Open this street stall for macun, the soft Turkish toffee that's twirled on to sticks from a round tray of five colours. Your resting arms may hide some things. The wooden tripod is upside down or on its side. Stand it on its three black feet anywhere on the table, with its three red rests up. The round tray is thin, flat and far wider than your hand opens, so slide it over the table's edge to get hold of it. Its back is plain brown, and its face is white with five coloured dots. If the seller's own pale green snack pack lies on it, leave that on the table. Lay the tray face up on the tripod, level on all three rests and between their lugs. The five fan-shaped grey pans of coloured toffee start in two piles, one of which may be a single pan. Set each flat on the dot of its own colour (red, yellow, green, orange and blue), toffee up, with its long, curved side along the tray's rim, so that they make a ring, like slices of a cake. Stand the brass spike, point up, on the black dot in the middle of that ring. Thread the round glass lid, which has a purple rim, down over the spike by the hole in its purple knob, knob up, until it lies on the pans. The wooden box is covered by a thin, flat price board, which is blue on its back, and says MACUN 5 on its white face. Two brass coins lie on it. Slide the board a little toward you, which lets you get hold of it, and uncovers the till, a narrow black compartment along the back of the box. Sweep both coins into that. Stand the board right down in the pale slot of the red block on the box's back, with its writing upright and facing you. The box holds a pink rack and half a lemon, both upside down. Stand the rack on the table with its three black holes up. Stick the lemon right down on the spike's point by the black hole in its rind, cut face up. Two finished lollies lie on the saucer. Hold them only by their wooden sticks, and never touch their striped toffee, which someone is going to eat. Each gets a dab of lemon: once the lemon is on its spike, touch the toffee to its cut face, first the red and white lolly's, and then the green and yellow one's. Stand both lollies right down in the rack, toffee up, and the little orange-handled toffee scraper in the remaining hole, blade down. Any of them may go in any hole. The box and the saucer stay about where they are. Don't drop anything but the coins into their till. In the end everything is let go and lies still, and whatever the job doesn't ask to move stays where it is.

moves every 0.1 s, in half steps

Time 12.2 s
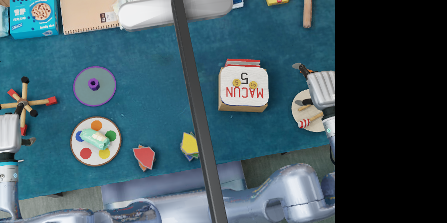C574 R596761347453580537486452587096e626691272 L397760318528582550487451586095e389691239

L486510512499498504460
L472522524500496510460
L446536544497496520466
L424546556494496523482
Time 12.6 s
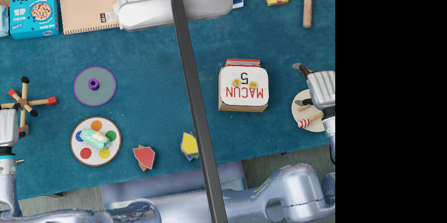C574 R596761347453580537486452587096e626691272 L389766325520585550489452587041e390696243

L417548563491498527494
L417552561489498529500
L442544545490498523500
L465538529493498519500
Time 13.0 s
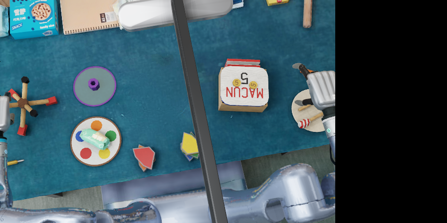C574 R596761347453580537486452587096e626691272 L376776335504590544495456590037e392702250

L486520514496500510500
L493506503
L496498499
hold
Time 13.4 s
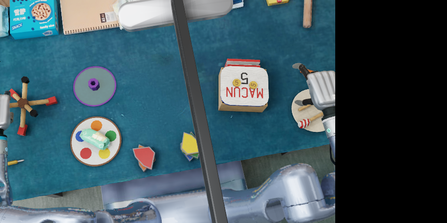C574 R596761347453580537486452587096e626691272 L374778336502590543496457590037e393705252

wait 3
L501518508
L501536518502498500500
L499536518
L494526513
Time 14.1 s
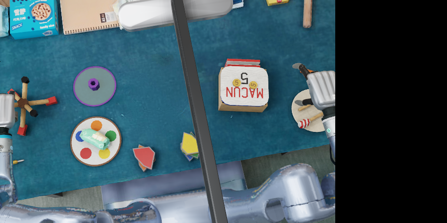C574 R596761347453580537486452587096e626691272 L375784339502590544496457590037e395711254

L492510509500500502470
L497504504500500502470
L498498502500500500494
hold
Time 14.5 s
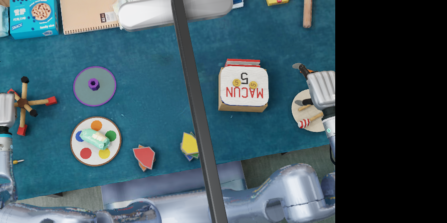C574 R596761347453580537486452587096e626691272 L374785340501590543496457590014e396713254

hold
hold
L500488500
L500478500
L500470502
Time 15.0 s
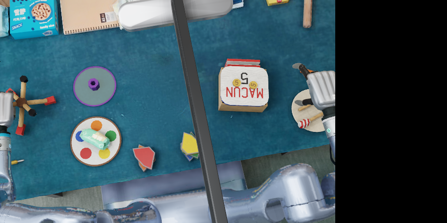C574 R596761347453580537486452587096e626691272 L374782340501590543496457590014e395710254

L502466502
L502478500
L502494500
hold
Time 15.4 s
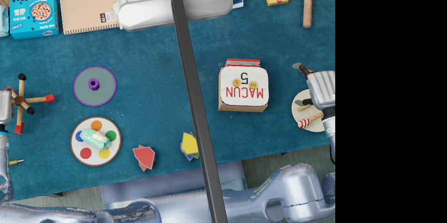C574 R596761347453580537486452587096e626691272 L374778340502590543496457590014e393705254

hold
hold
L504492499500500490491
L507484497499502482491
L529476497499504469491
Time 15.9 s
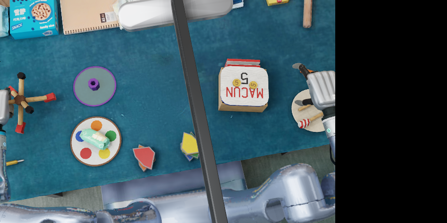C574 R596761347453580537486452587096e626691272 L375777340508590543493457590014e392703253

L551476496497504457491
R485502504495492503460 L575482498496506453491
R471504505491484507460 L587486500494506452491
R443504511481474507465 L597490504494506452491
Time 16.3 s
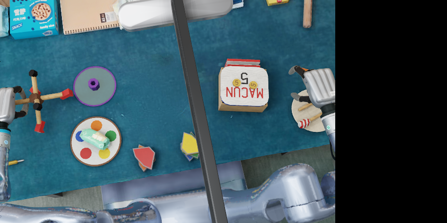C574 R592762348447580529482456588050e625688275 L391772339543581539482465592014e391696253

R422506516472466510481 L598490506495504455491
R405500521468468511494 L602492507495504455491
R403500520464472508500 L604494507496504453491
R395494523462478510500 L604496509495502455491
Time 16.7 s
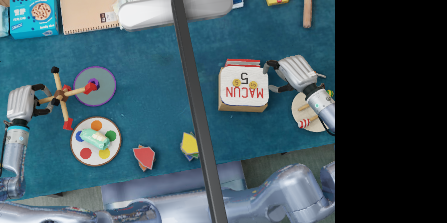C574 R572761352436577497466476591036e619677287 L412771340569564536473476593014e391696255

R392494527460484508500 L606498509495502455491
R384490527462490508500 L608498512498504453491
R382486527464494508500 L606500511497504455491
R377488522466498509500 L603500513495504457491
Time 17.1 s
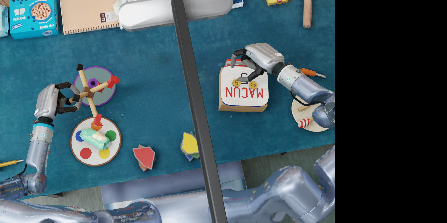C574 R548759358432568473462498592036e609669299 L433771342587538533469489595014e393703258

R373490521470502507500 L603500513495504455491
R364494516478506513500 L601502515495502455491
R360496511484508513500 L599506514497502457491
R360508501497506516500 L596506518497502455491
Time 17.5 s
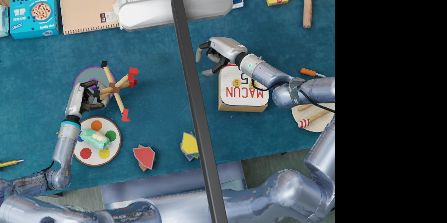C574 R524759361427560467465508593036e598668309 L452772345595511531469501595014e398712262

R363514495511504518500 L594508518497504455491
R381526484521500518500 L586510520497504457491
R395530485534496518500 L580512521497502459491
R427526488530496513500 L558510518499500471491
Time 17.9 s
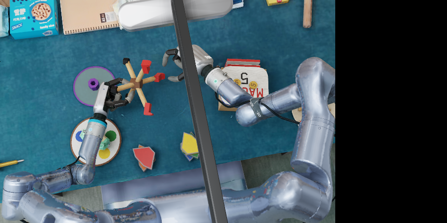C574 R497764359420555476463486592036e583689319 L473774349593477529474515595014e409726267

R454520486523496510500 L540508513499502480491
R480508497513498504500 L515502509500500490491
R494504497 L504502503
R501498504
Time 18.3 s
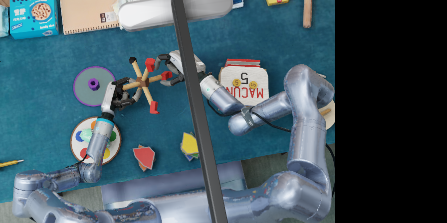C574 R493766358419555479463479590036e580697319 L477774350591471528476517596014e413729268

hold
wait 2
R488508498500502500500
R474516496498504498500
R467520490
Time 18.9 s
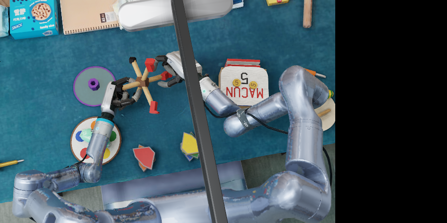C574 R490768357419556480463479591036e578700319 L477774350591471528476517596014e413729268

R469518493
R477516494
R481510495
R490504500500500500470
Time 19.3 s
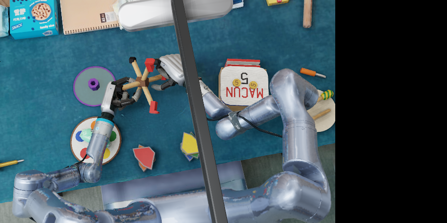C574 R486771356419556480464479591036e574703319 L476774350591471528476517596014e413729268

R496502499500500500470
R498500500500500500494
R500500500500500500495
R500500500500500500495
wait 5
L500500500500500500527
L500500500500500500527
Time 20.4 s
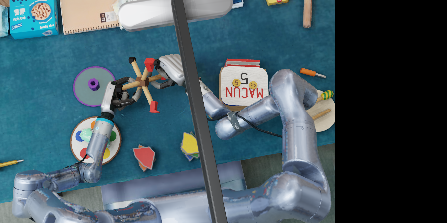C574 R485771356419556480464479591014e574703319 L476774350591471529476517595022e413729268

L500500500500500500517
L500500500500500500506
L500500500500500500505
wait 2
L487504496
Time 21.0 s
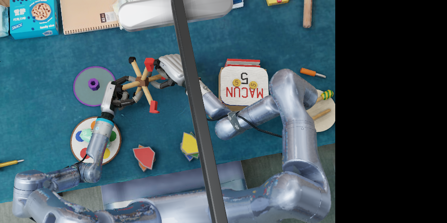C574 R485771356419556480463479591014e574703319 L476774350591470528476517596030e413729268

L475508492
L449518488
L434522483
L403492488495504507500
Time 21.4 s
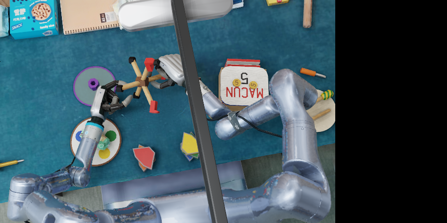C574 R485771356419556480464479591014e573703319 L465776347591470528477518596030e410726266

L385458495492508511500
R500502500501502492490 L383440487501502506500
R502504500503506484490 L402444466508498503500
R502502498503510472490 L418460470504494499500
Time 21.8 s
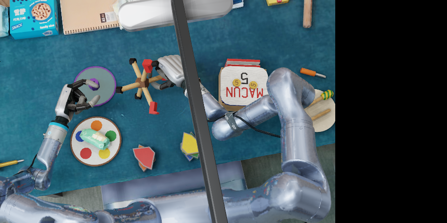C574 R486773356425564483464482591014e570701320 L442765343592473527476516596030e398712263

R508502501503512460490 L438472484499496492500
R506498499497508455490 L473490491
R508496501496506451490 L488500498
R508492501492500450490
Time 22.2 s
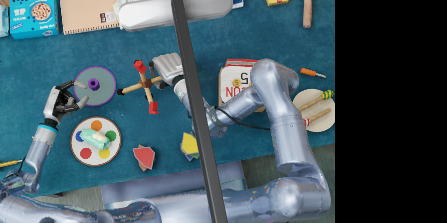C574 R489774356453587485464496593014e558688322 L437762342591471528476517596030e396709261

R506490499486496451490
R510492502484490453490
R508494501481484456490
R510504500483484457490
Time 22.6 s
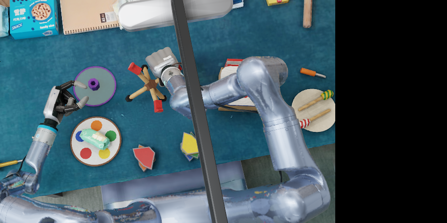C574 R492773357490596473458521588014e546673319 L437762342591471528476517596030e396709261

R510510500485488457490
R513526496489492458490
R511538494493496458490
R509544493495500469490
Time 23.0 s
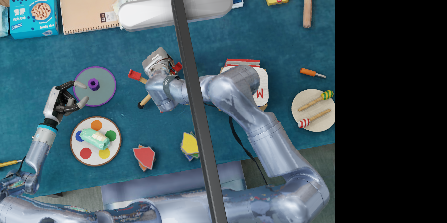C574 R495779356523592467461539583014e533673313 L437762342591471528476517596030e396709261

R507544495497504481490
R508538499500502490490
R500534498
R502526502
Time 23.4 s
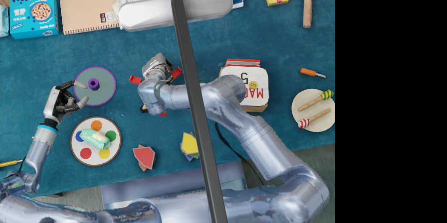C574 R496787356528590466465542584014e528681312 L437762342591471528476517596031e396709261

R502520502
R500510502
R500504502
hold
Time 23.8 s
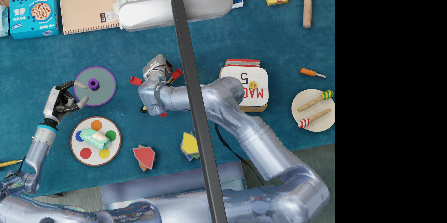C574 R496789356528590466465542584014e528683312 L437762342591471528476517596031e396709261

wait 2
R500500500500500500527
R500500500500500500527
R500500500500500500516
R500500500500500500505
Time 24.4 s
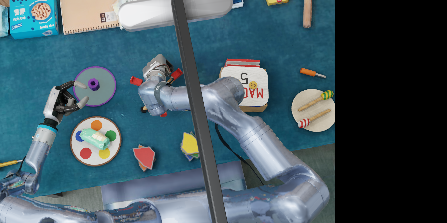C574 R496789356528590466465542584030e528683312 L437762342591471528476517596031e396709261

hold
hold
hold
R497490504 L501504496502502511534
R493480507 L501506492505506519534
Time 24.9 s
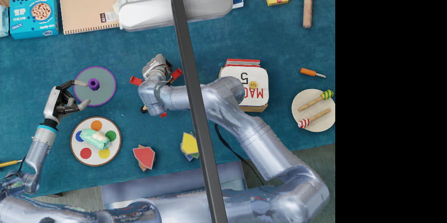C574 R496788356529590466465543583030e528682312 L437763341593475527477515596053e396709261

R488462514 L503512484507512532517
R487448516 L503518480511516546505
R508434487498500502500 L504518476510516550500
R530428456496498501500 L507520471510516548500
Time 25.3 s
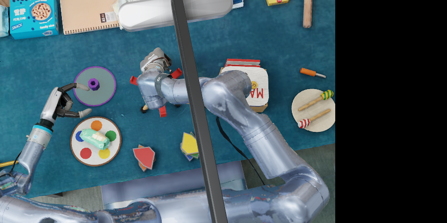C574 R496777355528589465464543582030e531674312 L437767336599507515485500599060e394704260

R559436449 L508524467508516548500
R577446454501498496500 L506526464506516550500
R574462472503502494500 L504526464506516550500
R557474487506504499500 L506526463506516548500
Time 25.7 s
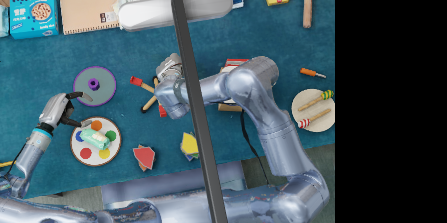C574 R508768347528589465465543583030e540661313 L438773329589545505499490599060e392697259

R531488495 L506526463504516547500
R514496500 L506526464504516547500
R502498502 L508526467506516548500
R502498502 L508526467506518548500
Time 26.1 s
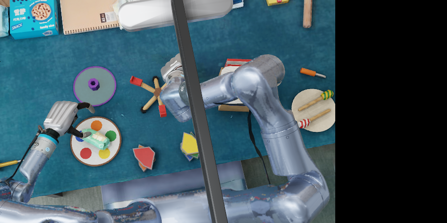C574 R511767346528590466465542583030e542659313 L438779322565576499516487598060e391692257

L507524471504518547500
L507524473504518547500
L510524475507520546500
L510524479507520544500
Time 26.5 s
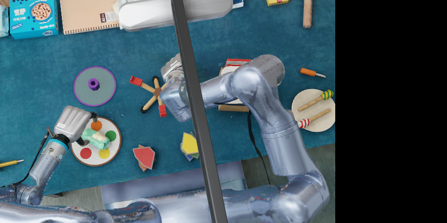C574 R511767346528590466465542583030e542659313 L437785317531595497535492593060e390690256

L509522483507520542500
L508520487507522542500
L508516491505518531500
L509512495503512521500
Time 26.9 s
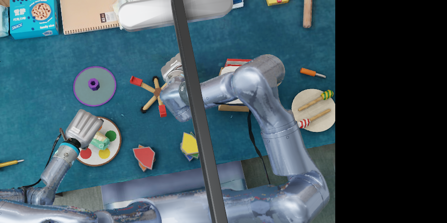C574 R511767347528590466465542584030e542659313 L437789315503600500549499587060e391693257

L504506499502506511500
L506500499
hold
hold
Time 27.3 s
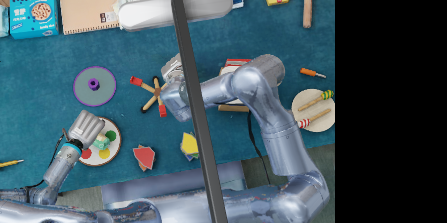C574 R511767347528590466465542584030e542659313 L438790315500600501550499587060e391694257

hold
L502514498
L502528498
L498534498
L496532501
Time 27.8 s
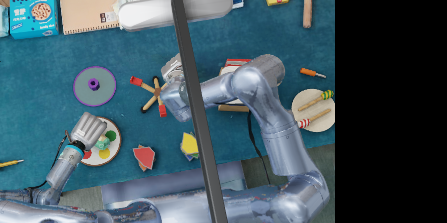C574 R511767347528590466465542584031e542659313 L439795315501600501550499586060e392698257

L496526501
L496520499
L496510499498500502468
L498504500498500502468
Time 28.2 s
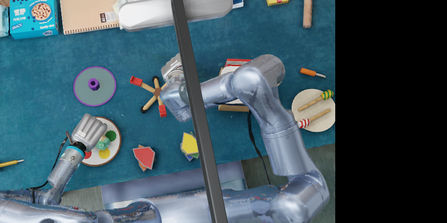C574 R511767347528590466465542584031e542659313 L438798315500600500550500587043e393701258

L500500502500500500487
hold
hold
hold
L500486500
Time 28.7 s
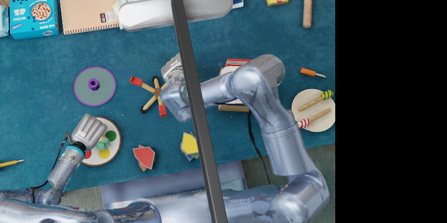C574 R511767347528590466465542584031e542659313 L438798315500600500550500587038e393701258

L500472500
L491462503500494500500
L483456505500490500500
L443468525500490500500
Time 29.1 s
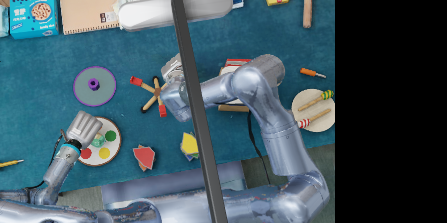C574 R511767347528590466465542584031e542659313 L435791316501600499546500589038e391694257

L404484541500490500500
L376498550503492509500
L376504552503496509500
L400504542501496506500
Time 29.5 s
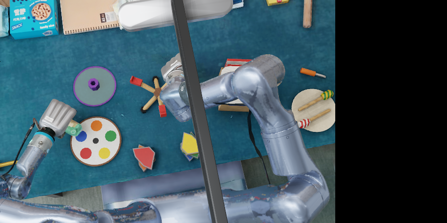C574 R511767347528590466465542584031e542659313 L417790324502600500542499591038e391688258

L416504531501496508500
L461504514
L485502506
hold
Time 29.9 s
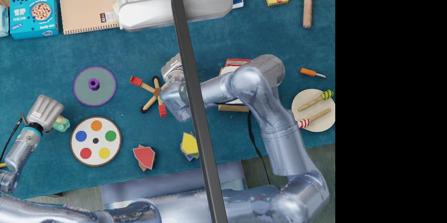C574 R511767347528590466465542584031e542659313 L406790328499600500540501592038e391688260

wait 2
L485502508
L469504513502498502500
L443508525503496505500
L432512531502494500500
